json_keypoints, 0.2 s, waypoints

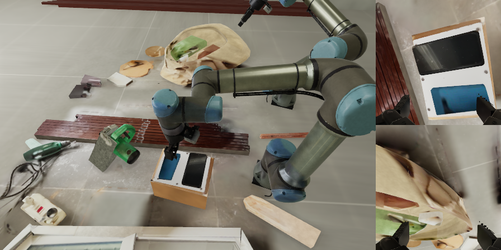R 373 -362 438, 50 2 -87, -2 100 1, 87. L 381 511 274, 0 -25 -97, 4 97 -25, 88. Camera 140 1005 970, 27 -64 -72, -92 -39 0
{"right": {"points": [313.9, -363.4, 541.9, 374.3, -415.2, 437.3, 372.5, -307.8, 438.1]}, "left": {"points": [380.4, 540.8, 390.4, 382.9, 562.5, 260.7, 378.7, 458.5, 287.8]}}

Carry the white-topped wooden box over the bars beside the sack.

{"left": {"points": [363.1, 621.5, 323.6, 360.3, 614.0, 192.3, 360.8, 518.5, 241.9]}}
